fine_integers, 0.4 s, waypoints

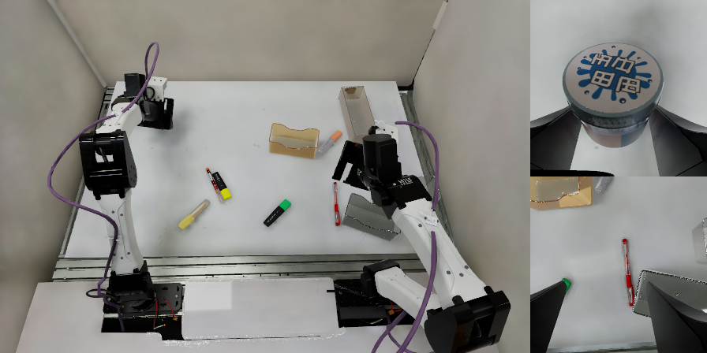R 273 -254 197, 76 -1 -65, -20 -95 -22, 82. L 570 324 47, 61 -13 -78, -19 -98 2, 64. Camera -179 -1 951, 51 -2 -86, -3 -100 1
27284,-25381,19710,-27240,4216,-12535,8180,56992,32419,4669,28796,-2636,9973,6394

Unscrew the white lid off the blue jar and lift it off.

27185,-25365,19721,-27183,4176,-12628,8180,57325,32435,7935,28607,-2675,10676,2341
